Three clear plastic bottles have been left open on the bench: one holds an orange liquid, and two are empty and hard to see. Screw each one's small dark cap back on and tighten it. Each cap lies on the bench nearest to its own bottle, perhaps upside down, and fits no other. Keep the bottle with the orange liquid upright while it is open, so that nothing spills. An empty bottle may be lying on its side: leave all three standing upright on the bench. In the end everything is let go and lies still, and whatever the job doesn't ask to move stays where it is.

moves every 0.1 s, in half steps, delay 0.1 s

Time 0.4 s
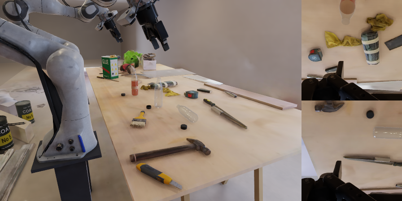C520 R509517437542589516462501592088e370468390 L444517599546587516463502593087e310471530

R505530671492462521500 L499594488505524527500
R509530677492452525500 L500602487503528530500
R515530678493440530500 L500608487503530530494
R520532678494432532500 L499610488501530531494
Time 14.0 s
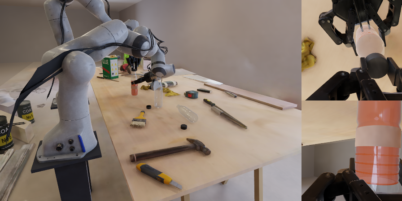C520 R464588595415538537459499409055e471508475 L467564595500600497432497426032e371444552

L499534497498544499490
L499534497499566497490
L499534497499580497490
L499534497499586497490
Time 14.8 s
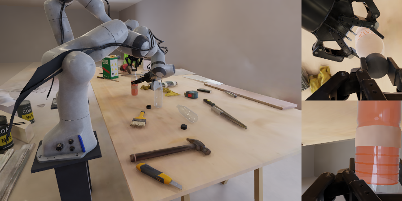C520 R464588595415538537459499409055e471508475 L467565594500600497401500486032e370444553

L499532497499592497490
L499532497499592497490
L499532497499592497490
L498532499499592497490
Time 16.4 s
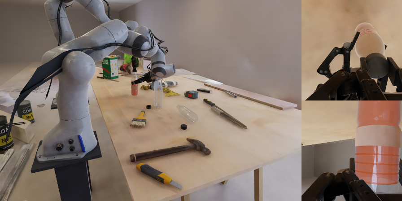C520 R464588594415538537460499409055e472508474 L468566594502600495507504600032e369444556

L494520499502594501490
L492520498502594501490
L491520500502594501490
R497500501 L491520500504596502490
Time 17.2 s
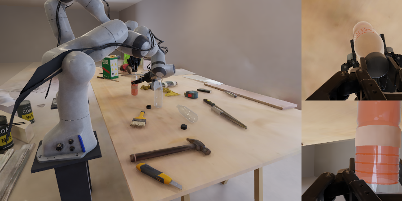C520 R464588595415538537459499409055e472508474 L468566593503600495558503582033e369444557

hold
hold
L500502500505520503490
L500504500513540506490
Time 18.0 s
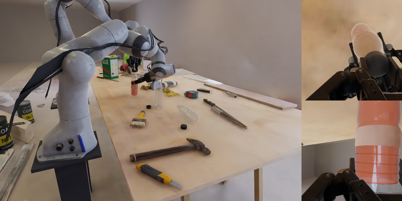C520 R464588595415538537459499409055e471508475 L468566593501600498575500566033e369444557

R498500499500498500533 L496504503503526504533
R505500498500500500525 L494504504503516504526
R520500494500502500516 L494504504503512504517
R530498492500502500507 L493504506503510504508
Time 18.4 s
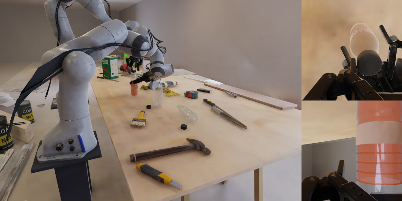C520 R461588595415538536461499408088e471508475 L468566593502600499580500561066e369444557

R547490485 L494498504503510504500
R561484478 L494494504503508504500
R598464460 L494480504503508504500
R629448446497502496500 L492468503503508504500
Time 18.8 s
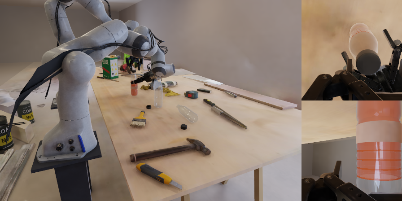C520 R465586594414536537460500408088e473508473 L469565593502600499580499560066e368444557

R646420430481510493500 L493446497495500502500
R648398422465516490500 L492430489487494500500
R620382420445528485500 L500430478472478493500
R591374419432536481500 L505440467459468489500
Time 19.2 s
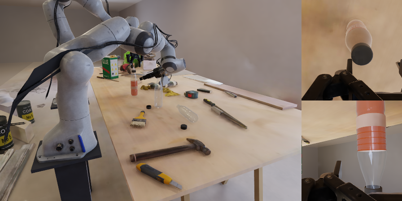C520 R486574585418542539454491412088e475500468 L471556593506600495577498564066e364444557

R556378414422546478495 L509456458451460488500
R537386409416554476495 L511468454445458490500
R523400400415566473491 L515474450442458492500
R516410392418574472495 L519476447441458494500
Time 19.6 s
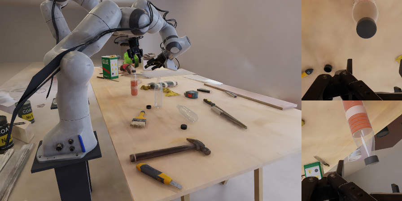C520 R493555576431563535435466432082e468480461 L474550588520594473560510579066e360444558

R506426379425582471492 L524476445439460498500
R502438370430588471500 L527478444438462500500
R493460361437594470493 L531480444435464502500
R488476357444600469500 L533484445433466506500
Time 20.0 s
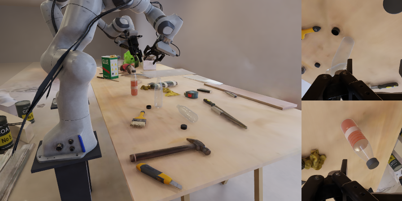C520 R494544562455584530411460478073e453461450 L478545581533581452543533584066e361444560

R484504355454602467492 L536490448434468509500
R480524355461604466500 L539492450433470510500
R482550361472602465500 L539492450431474514500
R484566366480602464500 L540492453430476513500
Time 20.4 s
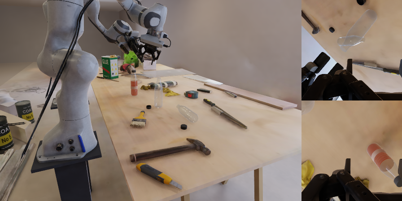C520 R491546545484596523408477532065e439449435 L483542574543561434528561574066e365444562

R489586379488598464500 L538494456429478515500
R493596393495592464500 L539496459428480517500
R497568428501566474500 L528502473449490514500
R503582442507558477500 L528502473448492515500
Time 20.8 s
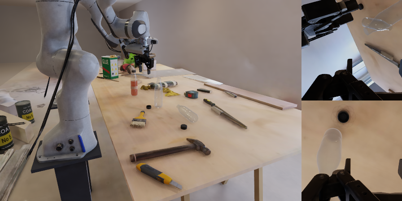C520 R488562529510598516428496569065e432445426 L488540567550538422516584552066e374445564

R515594450508558477500 L531498473441492516500
R520576463509546482500 L524498478454496513500
R520602476509536486500 L525504476454498513500
R528622491508530488500 L528502473448498515500
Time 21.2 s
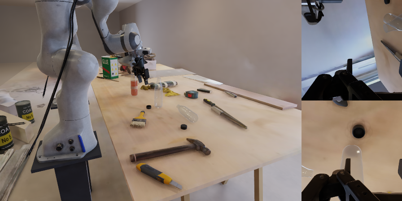C520 R487575521523596514445501583065e433446428 L491538563552521417510595530066e383446565

R534628503508522493500 L532498469451500514500
R534630512506516496500 L533500467459502512500
R535600519506512501500 L530504470474504508500
R536568526504508500500 L527504471486504507500
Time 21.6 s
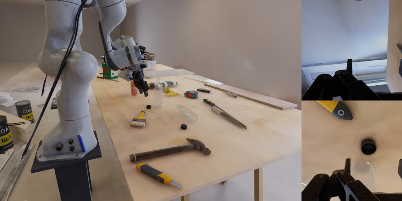C520 R489594518527595513451502587065e440450437 L495537559553505415505599509066e391448565

R532534531505506498500 L517504477493504506500
R527510531506506496500 L511502485496504505500
R523498526506504496500 L506504492
R521494521506504496500 L504504495
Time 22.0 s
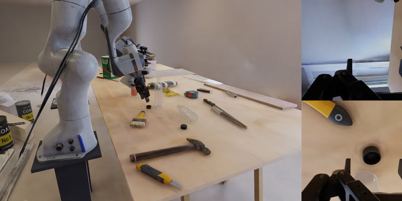C520 R490599520526596513452501588065e444453443 L497536557553504415505600507066e393449565

R520494518505504498500 L504506495
R519494516505504498500 L503506495
R519496516504504497500 L503506495
R519496516504504497500 L503506495
R519496516504504497500 L503506495
R519496516504504497500 L503506495
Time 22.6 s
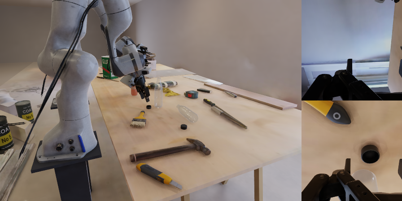C520 R490599520527595513452501588065e444453443 L497536557553504415504600507066e393449565

R519496516504504497500 L503506495
R518496513 L503506495
R514500509 L504504497
R506502505
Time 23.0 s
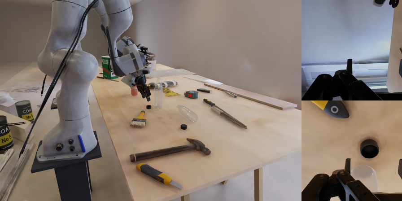C520 R492598522528595514453500588065e445454443 L498537556552504414503600506066e394449565

hold
hold
L499496502
L499496502
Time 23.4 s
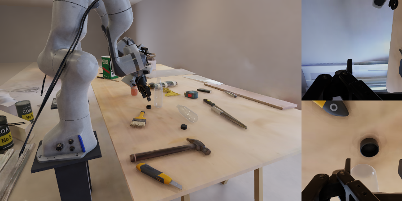C520 R493598522528595514454500589065e445454444 L498537556551504414503600506066e395450565

hold
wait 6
R502506501
R505510503
R511524505
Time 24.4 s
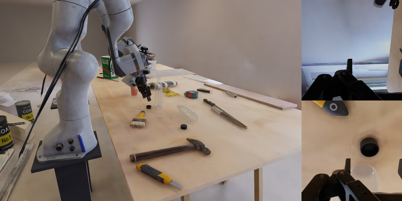C520 R493599522528595514454500589065e445454444 L498537556551504414503600506066e395450565

R516536508
R514548507
R510556507
R506554507
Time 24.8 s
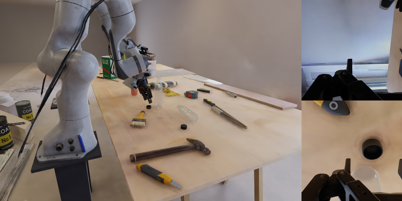C520 R495603522528595514454500589065e447456448 L498537557551504414503600506066e395450565

R503548508
R503534508
R503524508
R502514505
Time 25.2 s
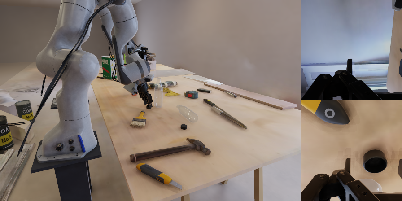C520 R495611523528595514454501589065e449461453 L498537556551504414503600506066e395450565

R503510504
R501506503
R501504503
hold
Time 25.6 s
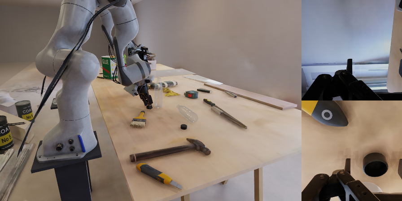C520 R495612523528595514454501589065e450462455 L498537556551504414503600506066e395450565

hold
R499498502502500501493
R500498500502500501493
R500498500502500501490
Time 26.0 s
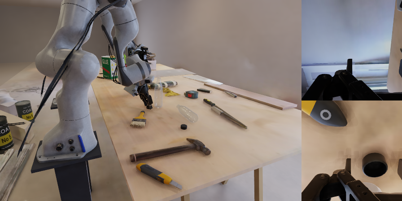C520 R495612523528595514454500589058e450462455 L498537556551504414503600506066e395450565

hold
R498498499500500500491
R498500499500500500495
R498498499500500500491
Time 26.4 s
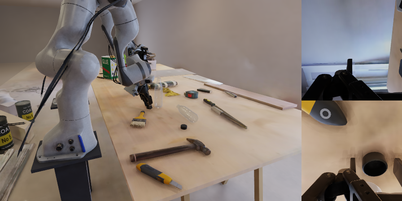C520 R495612523528595515454500589049e450462455 L498537556551504414503600506066e395450565

R499498497500500500495
R499498497500500500460
R499498497500500500460
R499500497499500502460
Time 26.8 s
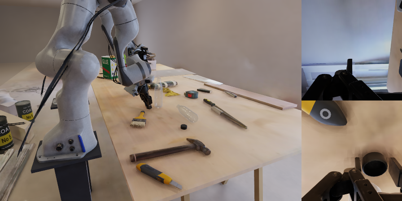C520 R495612523528595515453500589033e450462455 L498537556551503414503600506066e395450565

R498500499499502502467
R498494499499500502468
R498490499499502502468
R498468499
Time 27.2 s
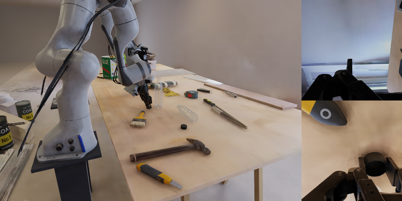C520 R495612523528595515453500588033e450462455 L498537556551503414503600506066e395450565

R497446501
R485414517512512512490
R473392529523522522490
R463390531532532535490
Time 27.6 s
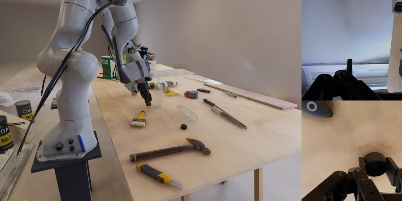C520 R494605530524595520460491591033e450459451 L498537556551503414503600506066e395450565

R468414511526526530490
R470428508527526533490
R476450500520520527490
R478452505522522533490
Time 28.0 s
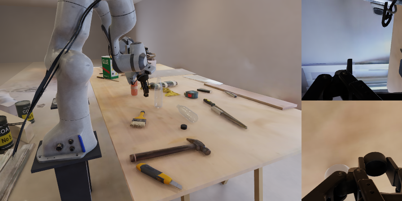C520 R490593536511594532478471593033e452455441 L498537556551503414503600506066e395450565

R483454503521520530490
R484446510525526536490
R488454507521522530490
R492444512524528542490
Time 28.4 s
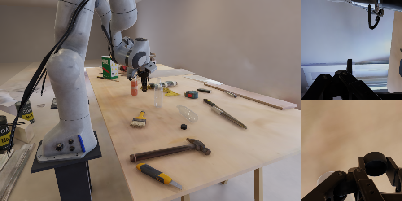C520 R488584539501590543497457590033e456454433 L498537556551503414503600506066e395450565

R492460507519520535490
R496442514523526549490
R507426512528530562490
R517404515535534576490
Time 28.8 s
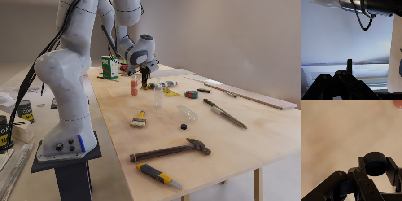C520 R488578541492585552518450585033e462455424 L498537556551503414503600506066e395450565

R539390507536534583490
R550382502539534587490
R558378494537532590490 L501502498
R559378488533530593490 L502504496
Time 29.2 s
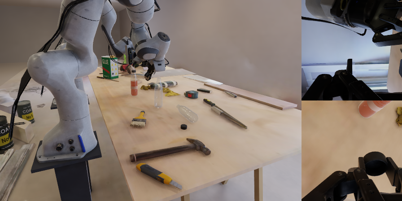C520 R497563540473568568557455569033e473461406 L498537556551503414503600506066e395450565

R557382483531524592490 L511510485
R555386482528520591490 L522516477501498498500
R547398485522516579490 L530516465
R544412487518512568490 L537514455
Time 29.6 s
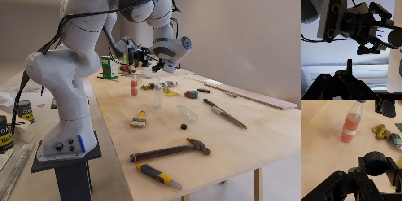C520 R507550536458544579580477555033e481470393 L499537554551504414503600506066e395450564

R525432499514506551490 L534514456
R512444508510502536490 L531512462
R499458511507500523490 L524512478
R495468511504500515490 L518510491
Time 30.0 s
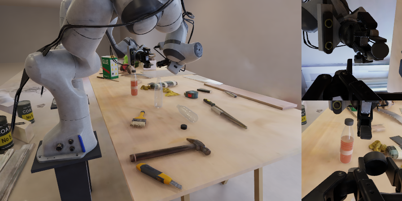C520 R512543535453531583585491551033e484475388 L502538548551504414503600506066e396450563

R493476510503498508490 L514510498
R492478507504498506490 L513510500
R493480506504498506490 L512510499
R496480505504498506490 L512510499
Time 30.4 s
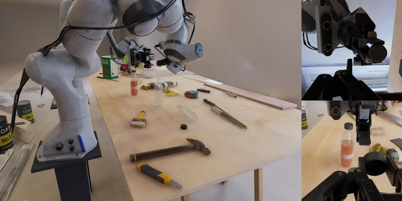C520 R511543535453530583586493551033e485476388 L503538548551504414503600506066e396450562

R496480503502498505490 L509510500
R496480503502500505490 L509510500
R496480503502500505490 L509510500
R494482504 L509510500
R495482502 L509510500
R495482502 L508510502
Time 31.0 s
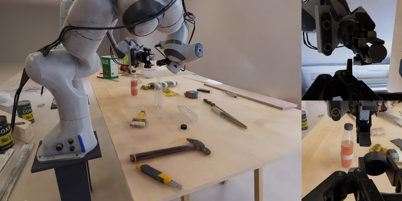C520 R511543535453530583586493551033e485476388 L503538547552504415503600506066e396450562

R495482502 L506510501
R495482502 L505506503
R495482502 L505502504
R495484502 L505500504
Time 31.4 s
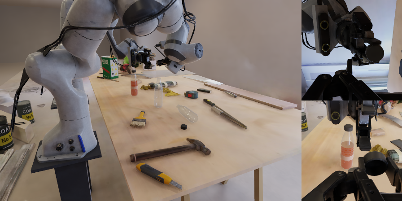C520 R511542536453528583586494551033e485476388 L503539547552504415503600506066e397450562

R497490501 L505500504
R497494501 L505500504
L505500504
L502500505
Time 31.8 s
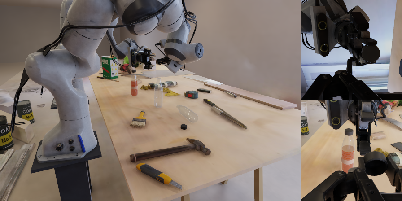C520 R511540536452527584586495551033e484475389 L504539547552503415504600506066e397450562

L503500504
L503498504
hold
hold
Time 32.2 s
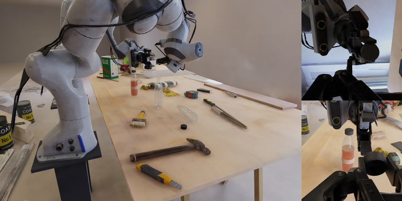C520 R511540536452528583586495551033e484475389 L504539547553503415504600506066e397450562

hold
hold
hold
hold
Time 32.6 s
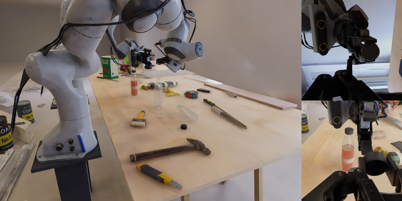C520 R511540536452528583586494551033e484474390 L504539547553504415504600507066e397450562

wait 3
L504500491
L508500484
L521500466
L533500454497500501500
L539504446
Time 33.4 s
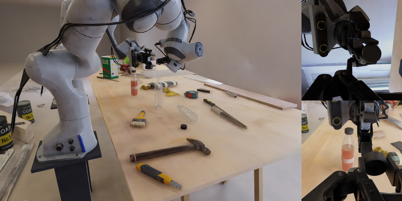C520 R511540536452528583586494551033e484474390 L506538544552502414505600505066e398451561

L542508440
L535508450
L528508460
L520506476
